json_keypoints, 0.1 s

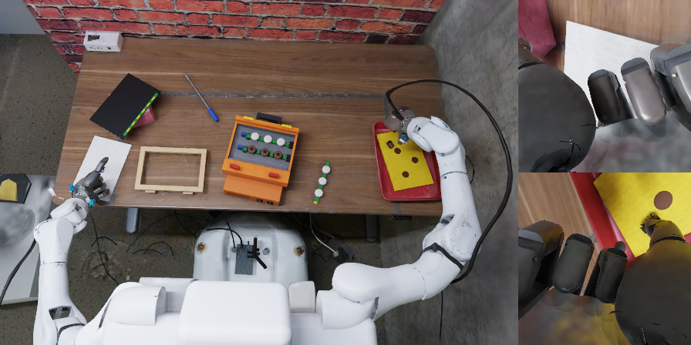R 590 -524 102, -2 -39 -92, -95 -27 14, 34, tips -21 -135 248, -18 -176 248, -3 -137 150, 18 -140 143, 34 -152 127. L 454 516 60, 79 -54 -30, -3 45 -89, 92, tips -59 115 239, -61 222 237, -19 146 142, 0 150 132, 19 159 122. Camera 29 -29 1306, 32 0 -95, 3 -100 1
{"right": {"points": [592.6, -476.8, 212.0, 615.9, -516.9, 98.1, 564.9, -531.4, 105.3], "thumb": [-20.5, -134.5, 248.0], "index": [-17.9, -176.1, 248.3], "middle": [-3.4, -137.1, 150.0], "ring": [18.2, -140.1, 142.8], "little": [34.1, -151.8, 126.8]}, "left": {"points": [359.2, 580.4, 95.9, 451.9, 540.6, 10.3, 455.6, 490.8, 110.1], "thumb": [-58.6, 115.0, 238.8], "index": [-61.0, 221.7, 236.9], "middle": [-19.0, 145.6, 141.8], "ring": [-0.2, 150.5, 131.6], "little": [19.0, 158.8, 122.1]}}

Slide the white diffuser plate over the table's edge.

{"right": {"points": [592.8, -474.5, 212.1, 616.4, -514.2, 98.1, 564.8, -529.0, 105.4], "thumb": [-20.5, -134.6, 247.9]}, "left": {"points": [356.1, 578.3, 90.2, 447.2, 538.5, 2.1, 452.6, 488.1, 104.2], "thumb": [-58.5, 115.6, 238.9], "index": [-60.9, 221.5, 236.9]}}
